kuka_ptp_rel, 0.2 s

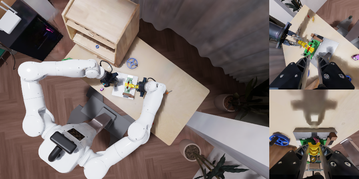R joints 0 -69 -38 -41 -125 19 -73, 502 -111 111, -20 46 -86, -92 -39 0, 26. L joints -10 -46 25 -97 -27 -2 -44, 441 33 177, 9 -55 -83, -75 51 -42, 16. Camera 429 -148 1280, 4 3 -100, 58 -81 0

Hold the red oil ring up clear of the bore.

R: PTP_REL {A1 0.06, A2 0.28, A3 -0.10, A4 -0.33, A5 -0.08, A6 -0.06, A7 0.21}
R: GRIP(0.0)
L: PTP_REL {A1 -0.58, A2 -4.12, A3 0.34, A4 1.43, A5 4.42, A6 -1.05, A7 0.02}
L: GRIP(16.0)
